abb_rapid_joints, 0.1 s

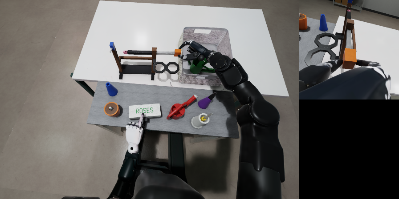R joints -81 -26 75 50 41 1 15, 645 -23 188, 3 88 -47, 97 9 22, 22, tips -15 82 173, -17 130 181, -23 96 122, -42 99 120, -60 102 115. L joints 19 -5 -19 -6 87 5 54, 320 114 66, 95 -28 -16, 22 19 96, 60, tips -4 85 171, -7 159 180, 4 105 117, 24 109 118, 42 111 116. Camera 171 60 717, 36 6 -93, 13 -99 -1
T_ROB_R: MoveAbsJ [-81.1,-25.6,74.6,50.1,41.1,1.3,14.9], vmax, fine, tool0;
T_ROB_R: g_MoveTo 21.8;
T_ROB_R: Set_thumb [-15.2,82.2,172.9];
T_ROB_R: Set_index [-16.8,129.9,181.3];
T_ROB_R: Set_middle [-23.2,95.9,121.9];
T_ROB_R: Set_ring [-42.4,99.3,119.7];
T_ROB_R: Set_little [-60.4,101.7,115.0];
T_ROB_L: MoveAbsJ [19.2,-4.9,-18.8,-6.1,87.3,5.1,54.3], vmax, fine, tool0;
T_ROB_L: g_MoveTo 59.8;
T_ROB_L: Set_thumb [-4.0,85.2,170.6];
T_ROB_L: Set_index [-6.9,159.4,180.0];
T_ROB_L: Set_middle [4.4,104.6,116.5];
T_ROB_L: Set_ring [24.0,109.0,117.6];
T_ROB_L: Set_little [42.0,111.2,116.1];

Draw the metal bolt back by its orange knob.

T_ROB_R: MoveAbsJ [-80.6,-26.7,74.7,51.4,41.1,0.1,16.4], vmax, fine, tool0;
T_ROB_R: g_MoveTo 0.0;
T_ROB_R: Set_thumb [-15.3,82.3,172.9];
T_ROB_R: Set_index [-16.8,129.7,181.2];
T_ROB_L: g_MoveTo 59.7;
